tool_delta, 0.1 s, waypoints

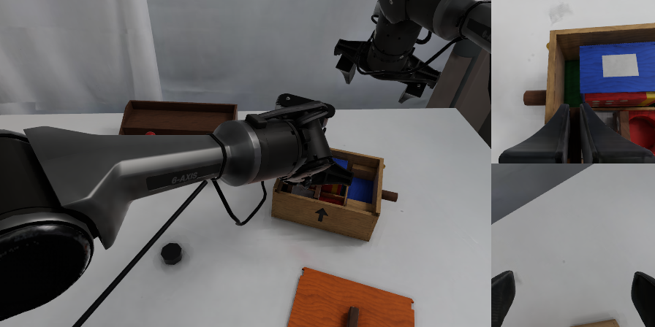R 232 303 540, 17 85 50, 86 12 -50, 91. L 81 388 412, 13 76 64, 94 11 -32, 8. Camera 485, -1 67 74, 100 1 0

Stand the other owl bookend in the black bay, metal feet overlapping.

R500500500499500500499 L483505521500499500492
